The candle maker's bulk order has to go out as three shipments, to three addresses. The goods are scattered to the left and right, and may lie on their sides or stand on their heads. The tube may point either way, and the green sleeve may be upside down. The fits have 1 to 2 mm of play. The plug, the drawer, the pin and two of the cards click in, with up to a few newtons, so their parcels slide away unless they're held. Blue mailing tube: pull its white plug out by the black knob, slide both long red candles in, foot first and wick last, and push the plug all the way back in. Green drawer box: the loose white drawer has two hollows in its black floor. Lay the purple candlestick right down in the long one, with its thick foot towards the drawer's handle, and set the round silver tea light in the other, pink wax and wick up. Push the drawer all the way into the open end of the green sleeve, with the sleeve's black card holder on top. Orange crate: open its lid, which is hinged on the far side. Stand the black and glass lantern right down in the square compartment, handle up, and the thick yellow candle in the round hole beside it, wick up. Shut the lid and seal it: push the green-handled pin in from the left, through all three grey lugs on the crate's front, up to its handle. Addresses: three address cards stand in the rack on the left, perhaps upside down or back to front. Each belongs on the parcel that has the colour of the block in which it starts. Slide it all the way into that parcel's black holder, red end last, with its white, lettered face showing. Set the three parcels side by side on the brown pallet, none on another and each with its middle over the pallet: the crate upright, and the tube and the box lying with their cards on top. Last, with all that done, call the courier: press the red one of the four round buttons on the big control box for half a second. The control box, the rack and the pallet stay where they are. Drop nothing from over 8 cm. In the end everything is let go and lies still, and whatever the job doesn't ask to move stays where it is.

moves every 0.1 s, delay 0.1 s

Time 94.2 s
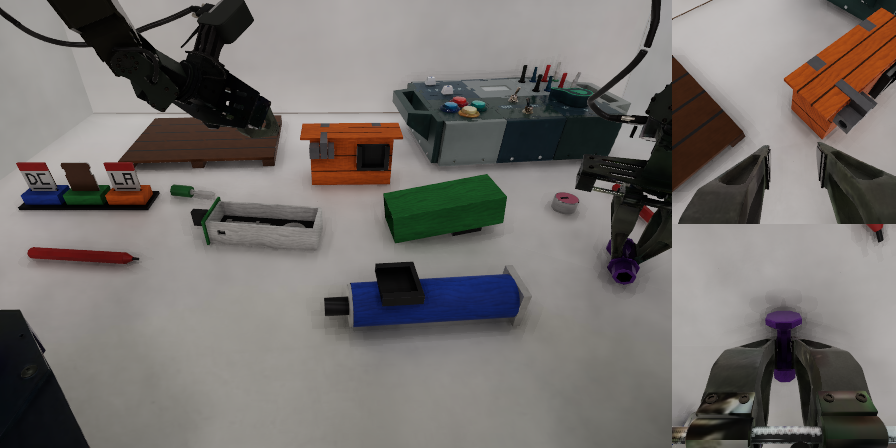C536 R582578335500600497412501548010 L472558381551563558578494438029

R494477506502494500491 L475501480492498495500
R488481506502488500491 L474501476492499495500
R485482508502485500491 L472503474492499495500
R478483510502484500491 L471503474493498495500
R474484511502484500491 L471504473492498494500
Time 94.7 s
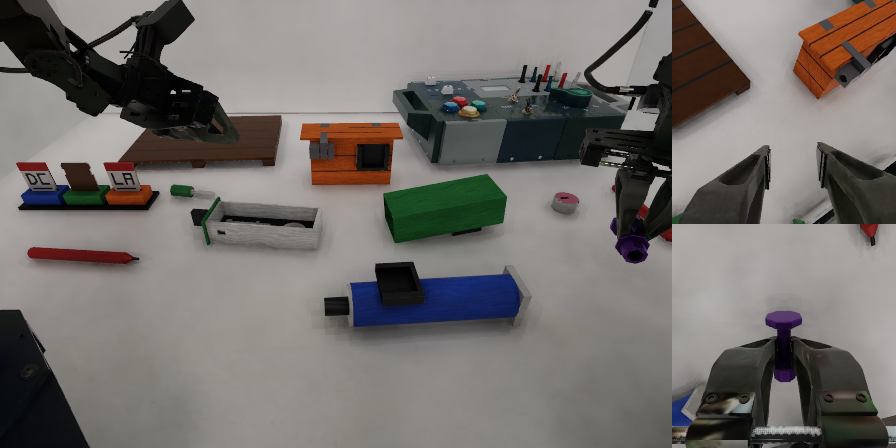C536 R578571335500600497407502536010 L460558372554565553580480443029

R472485511502484500491 L472505474492498494500
R469486511502483501491 L471506473492499494521
R466487512503483501491 L471506471492499494521
R466488510502484501491 L472507473492498495511
R464489510502483500491 L472509472491498494500
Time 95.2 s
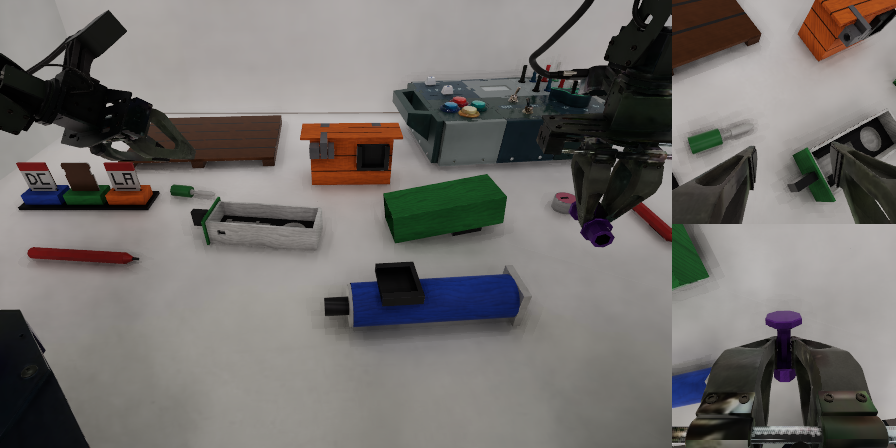C536 R567567337501600497401501515010 L448560362558565548579468448048

R462489511502483500491 L472510471491498493500
R463491510502484501491 L473512472490498493500
R461491510501483501491 L475518472489498493500
R458491511501482501491 L477522472488498492500
R461492509501484500491 L481521476489498492500
